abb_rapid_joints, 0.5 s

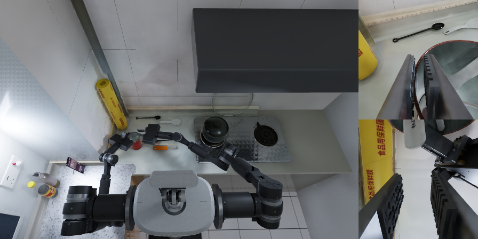R joints -49 101 31 -53 94 24 112, 529 249 203, 25 93 -25, -96 26 1, 23. L joints 80 94 -82 -104 -16 55 19, 550 329 136, 80 -38 -46, -42 -91 0, 8. Camera -130 -2 1444, 52 -3 -85, -2 -100 2
T_ROB_R: MoveAbsJ [-48.7,100.9,30.6,-52.8,93.9,24.4,112.3], vmax, fine, tool0;
T_ROB_R: g_MoveTo 23.4;
T_ROB_L: MoveAbsJ [80.0,93.7,-81.8,-104.0,-16.4,54.7,19.2], vmax, fine, tool0;
T_ROB_L: g_MoveTo 8.0;

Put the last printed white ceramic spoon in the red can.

T_ROB_R: MoveAbsJ [-48.5,100.8,30.2,-52.8,93.3,23.8,113.2], vmax, fine, tool0;
T_ROB_R: g_MoveTo 22.9;
T_ROB_L: g_MoveTo 19.6;
